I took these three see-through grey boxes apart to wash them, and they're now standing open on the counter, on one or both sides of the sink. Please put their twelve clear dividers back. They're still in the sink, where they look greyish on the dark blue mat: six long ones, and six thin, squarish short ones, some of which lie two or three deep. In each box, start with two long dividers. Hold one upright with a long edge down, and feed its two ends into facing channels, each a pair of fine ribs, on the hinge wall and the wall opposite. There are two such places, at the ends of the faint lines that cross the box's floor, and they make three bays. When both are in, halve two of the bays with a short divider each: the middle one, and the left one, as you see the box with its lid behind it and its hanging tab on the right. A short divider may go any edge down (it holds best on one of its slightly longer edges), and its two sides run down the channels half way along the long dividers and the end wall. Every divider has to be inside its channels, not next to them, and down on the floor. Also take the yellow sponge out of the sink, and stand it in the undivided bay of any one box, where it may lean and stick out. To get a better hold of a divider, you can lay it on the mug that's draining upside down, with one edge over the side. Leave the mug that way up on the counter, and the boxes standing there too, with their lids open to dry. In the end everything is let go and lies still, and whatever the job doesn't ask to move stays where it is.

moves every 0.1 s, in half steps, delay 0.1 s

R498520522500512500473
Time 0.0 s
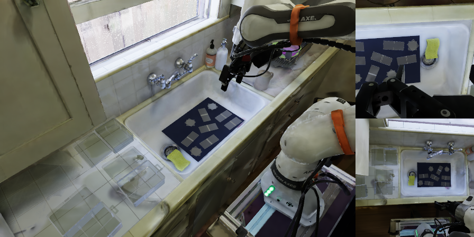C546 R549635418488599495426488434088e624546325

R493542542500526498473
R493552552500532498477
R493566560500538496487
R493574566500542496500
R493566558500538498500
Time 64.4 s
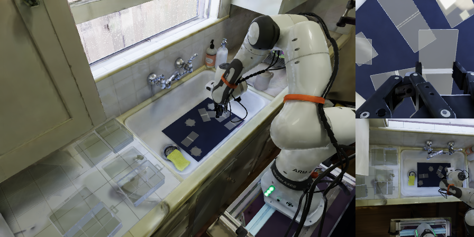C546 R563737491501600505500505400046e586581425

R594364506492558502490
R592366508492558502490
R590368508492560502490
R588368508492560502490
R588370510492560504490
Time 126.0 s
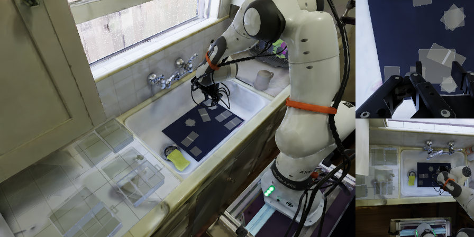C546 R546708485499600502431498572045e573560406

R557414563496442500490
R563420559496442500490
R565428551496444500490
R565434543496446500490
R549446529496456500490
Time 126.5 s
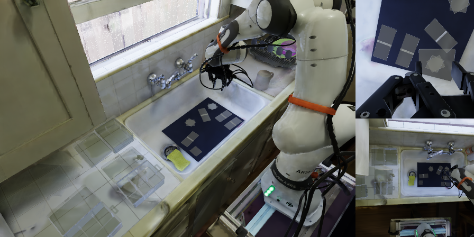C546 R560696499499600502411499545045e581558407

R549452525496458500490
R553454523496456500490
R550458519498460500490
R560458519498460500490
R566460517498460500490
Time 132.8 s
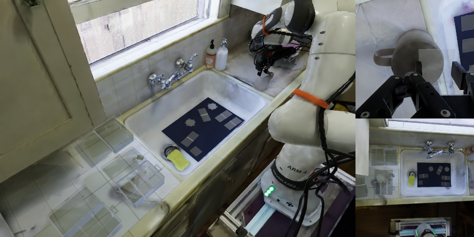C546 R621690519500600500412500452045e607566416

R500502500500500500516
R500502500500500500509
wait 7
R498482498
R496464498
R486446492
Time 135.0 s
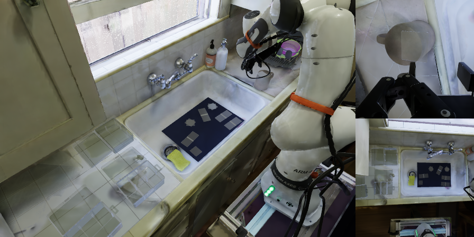C546 R609682517535592518421540454061e589557407

R477498459529504455480
R485504468529502457484
R493508476529502455494
R504516482529504453500
R510520490531504451500
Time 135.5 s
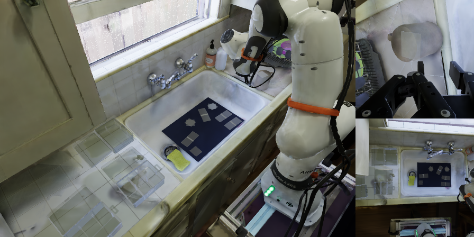C546 R604683512559574533437568463040e576557404

R512524496531504451500
R514522502531502451500
R514516510529502457500
R514510516527500461500
R516502518523500469500
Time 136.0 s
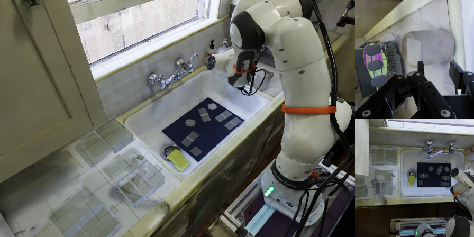C546 R605688510578547542460588476040e562567407

R518496520519498472500
R518490518516498478500
R518488518516498480500
R518488516514498484500
R520490516512498486500
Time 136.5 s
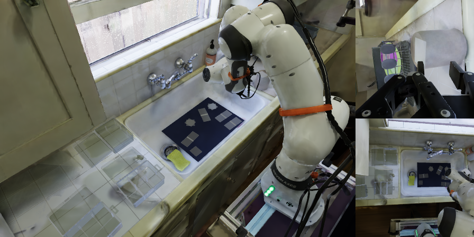C546 R608689512583534544471594482040e556573409

R524492517510498490500
R528492517508498492500
R522492514508498494500
R520494512506498496500
R518496512506498498500
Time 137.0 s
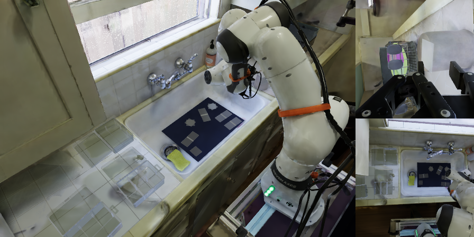C546 R612688514584529545476596484040e555576410

R520498512
R522498514
R524498515
R520500514
R514502510
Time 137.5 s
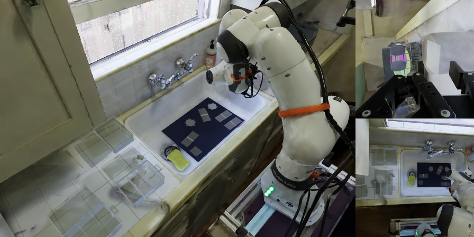C546 R615687515585527545477596485040e555577411

R508506508
R504506506
R504506506
R504506506
R504506504
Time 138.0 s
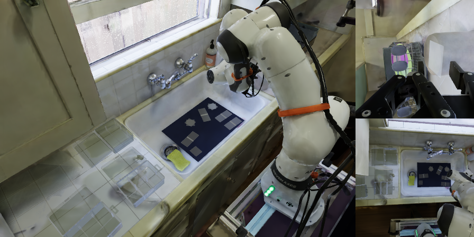C546 R615687516585527546477596486040e556577411

R504506502
R500504500
R498502500
R496500500
R496498500
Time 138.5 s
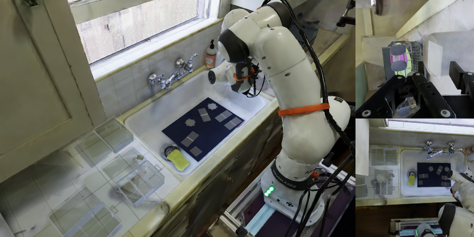C546 R616688516584527547476596487040e556577412

hold
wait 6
R506496500
R510496502
R516496506
R518496508
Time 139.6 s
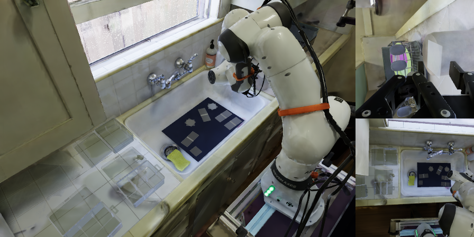C546 R616687517584528547476596487040e557577412

R518496510
R518496512
R512498510
R506500508
R500502506
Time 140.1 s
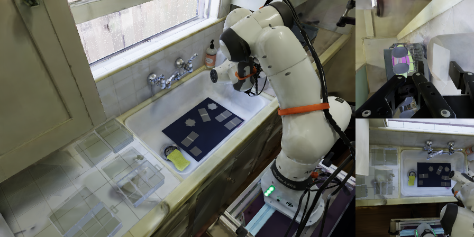C546 R620687518585527546476596488040e558577413

R498502504
R500502504
hold
hold
hold
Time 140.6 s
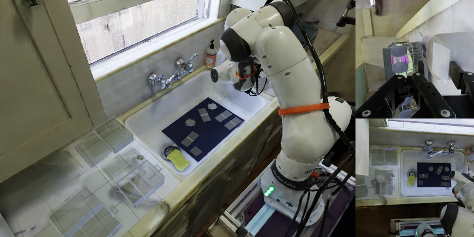C546 R620687518584528547475596487040e558577413

hold
hold
hold
R498500500500500498460
R498500500500500498460
R498500500500500498463
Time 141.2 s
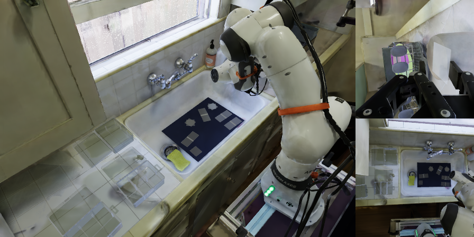C546 R619687518584528547476596487027e558577413

R500500500500500500473
R500500500500500500483
R502500500500502500494
hold
hold
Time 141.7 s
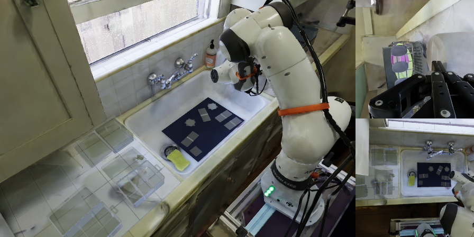C546 R619687519584527547476596486001e558577413

hold
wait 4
R490480492500500500499
R480460486500498502499
R457450467498492506499
R437446449494486508499
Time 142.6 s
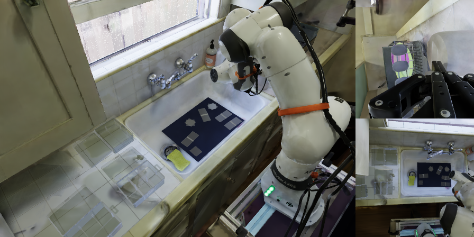C546 R617685519584528548476596486001e558576411

R445454443494486508499
R440466431492482512499
R438478423490480514499
R432486416490476516499
R446490431492482516499
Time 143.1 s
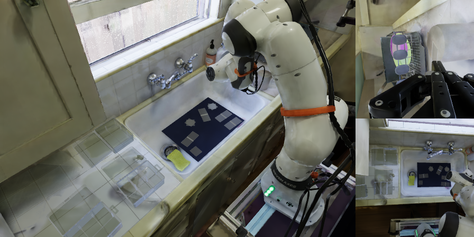C546 R606681512578533554474594479001e558566404

R442490427492480516499
R436492427492480518499
R426492420492476520499
R440492431494480518499
R438492427494480518499
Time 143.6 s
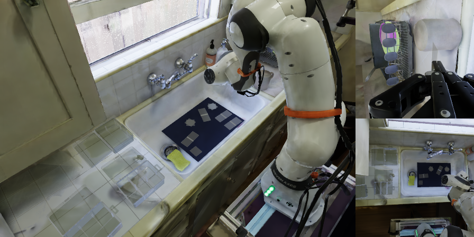C546 R595680502569541560472591470001e561558396

R434492424492480518499
R424494418492476520499
R438492433494480518499
R436490429492480518499
R434490426492480518499
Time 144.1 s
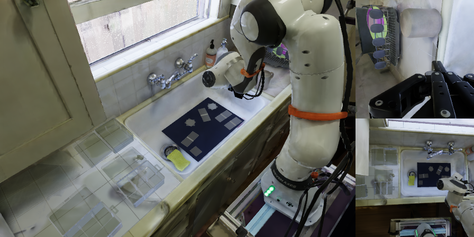C546 R584680493559549564470587462001e565551389

R424492420490476518499
R440490433492480514499
R438490431490478514499
R436490429488476514499
R426490420486474514499
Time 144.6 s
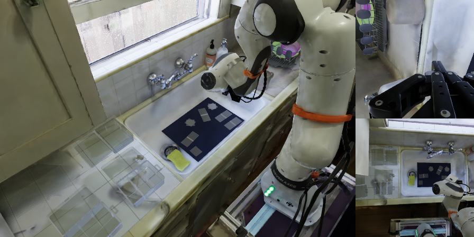C546 R573681485550555567468583455001e569547384

R442488433488478510499
R440486431488478510499
R438488427486476510499
R430490418486474512499
R446490431488478510499
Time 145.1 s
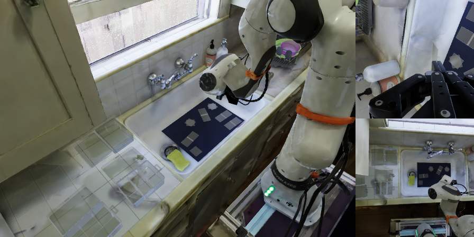C546 R561681476539563568471578445001e574543379

R444490427488478510499
R442490425486478510499
R432492416484476510499
R448490429488480508499
R448490425486480508499
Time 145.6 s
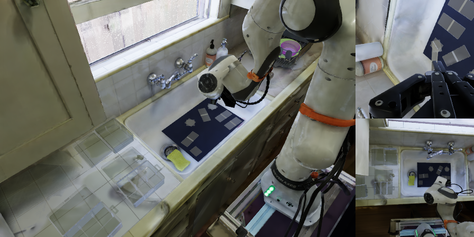C546 R548681465526570567476572435001e578541375

R446492421484478508499
R438492413482476508499
R454492427488482508499
R452492425488482506499
R450494419486480506499
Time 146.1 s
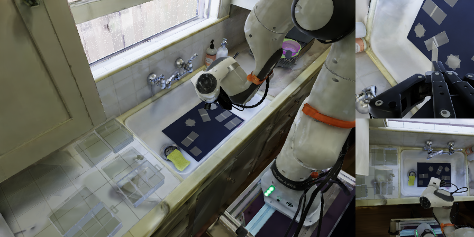C546 R538681455517575564482566427001e581539372

R440494411482476506499
R456492427486482506499
R456492425486480506499
R454492421484480504499
R446494409482476504499
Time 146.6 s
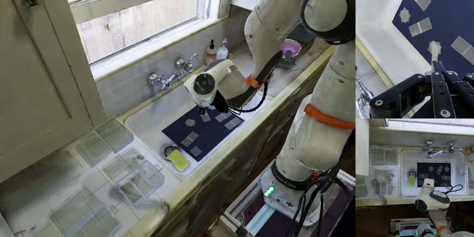C546 R528681444508581558490559420001e582539369

R460494425486482504499
R458494423488480504499
R458494419486480504499
R450496409482476504499
R464494425486482502499
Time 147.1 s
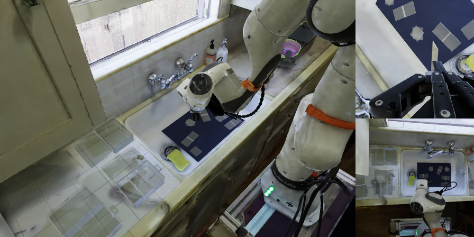C546 R518681433501586551500551414001e583538367

R464494423486480502499
R462494419486480502499
R454496409484476502499
R466494423488482502499
R466494421486480500499
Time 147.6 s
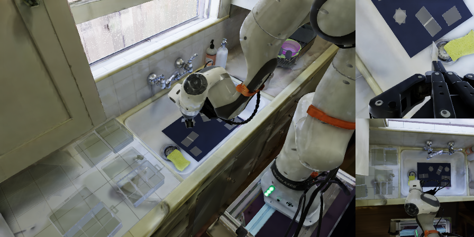C546 R509682422496590544510544411001e582538366

R464496417486480500499
R458496409484476500499
R468496425488482500499
R468498423486480500499
R464498421486480498499
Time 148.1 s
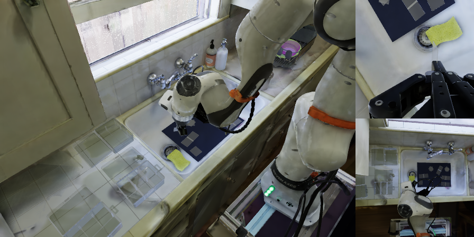C546 R500682409492593535522536409001e580538364

R456500413484476498499
R466500429488482498499
R460502429488480498499
R458504429488480496499
R450506421486478494499
